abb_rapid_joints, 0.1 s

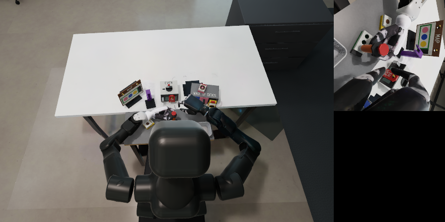R joints -41 -41 35 -17 -22 -2 15, 440 -47 193, 22 65 -73, 49 57 66, 9, tips 1 98 166, 0 131 176, -12 94 122, -29 102 125, -46 106 121. L joints -45 26 -52 24 -45 -5 -29, 424 -14 116, -58 -82 -1, 82 -58 2, 22, tips -2 107 157, -2 156 162, 11 110 106, 31 106 108, 49 108 108. Camera -92 20 1174, 46 0 -89, -2 -100 -1
T_ROB_R: MoveAbsJ [-41.4,-41.0,35.3,-16.7,-22.3,-1.9,15.0], vmax, fine, tool0;
T_ROB_R: g_MoveTo 9.3;
T_ROB_R: Set_thumb [0.7,97.7,165.9];
T_ROB_R: Set_index [0.1,131.3,175.7];
T_ROB_R: Set_middle [-12.2,94.0,122.2];
T_ROB_R: Set_ring [-29.0,101.9,125.0];
T_ROB_R: Set_little [-45.5,105.6,120.7];
T_ROB_L: MoveAbsJ [-44.6,26.0,-51.5,23.6,-45.0,-5.4,-29.2], vmax, fine, tool0;
T_ROB_L: g_MoveTo 21.7;
T_ROB_L: Set_thumb [-2.2,107.4,157.1];
T_ROB_L: Set_index [-2.5,155.5,161.5];
T_ROB_L: Set_middle [11.3,109.8,106.2];
T_ROB_L: Set_ring [30.7,106.0,108.0];
T_ROB_L: Set_little [49.2,108.3,107.8];

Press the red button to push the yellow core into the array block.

T_ROB_R: MoveAbsJ [-42.6,-36.2,37.2,-15.5,-21.7,-1.1,15.3], vmax, fine, tool0;
T_ROB_R: g_MoveTo 5.9;
T_ROB_R: Set_ring [-29.0,101.9,124.9];
T_ROB_L: g_MoveTo 0.0;
T_ROB_L: Set_thumb [-2.3,106.8,157.2];
T_ROB_L: Set_index [-2.4,155.0,161.5];
